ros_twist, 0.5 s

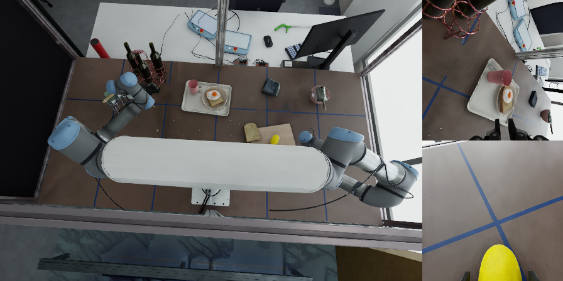R 232 -712 30, -21 -49 -85, -92 38 1, 80. L 568 393 283, 37 -65 -67, 33 -58 74, 17. Camera -143 13 1584, 28 1 -96, 5 -100 1

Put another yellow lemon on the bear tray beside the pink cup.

right_twist: {linear: {x: -0.001, y: 0.000, z: 0.000}, angular: {x: 0.00, y: 0.00, z: 0.02}}
right_gripper: {position: 0.040}
left_twist: {linear: {x: 0.000, y: 0.000, z: 0.000}, angular: {x: 0.00, y: 0.00, z: 0.00}}
left_gripper: {position: 0.018}
